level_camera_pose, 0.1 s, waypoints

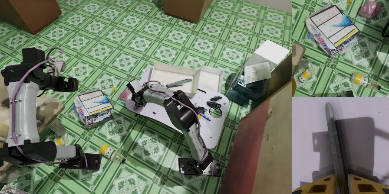R -52 881 520, -13 89 43, 85 32 -41, 12. L -379 586 420, 4 89 45, 100 -1 -6, 94. Camera 896, -1 85 52, 100 1 0
R487720380487589543585532459012 L405647355504589545600499494094

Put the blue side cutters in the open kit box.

R485720381486588545584535459011
